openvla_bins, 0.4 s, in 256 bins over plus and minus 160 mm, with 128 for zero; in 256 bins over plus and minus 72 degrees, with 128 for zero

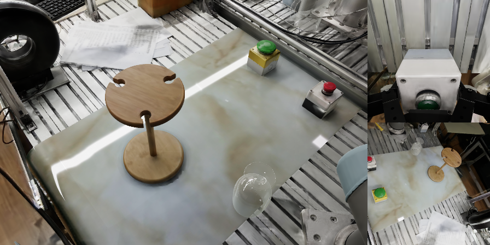R 170 412 522, 11 71 70, 77 -50 39, 71. Camera 709, 1 -60 -80

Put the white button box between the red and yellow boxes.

123 105 112 128 130 129 88
